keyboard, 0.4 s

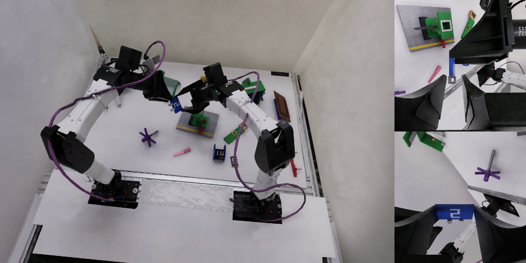R -51 694 502, -70 65 29, 37 68 -63, 61. L -102 654 494, 72 63 30, 69 -65 -30, 27. Camera 922, 2 88 47, 100 -2 0

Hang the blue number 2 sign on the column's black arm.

R> x41 L> d9 f8 w4
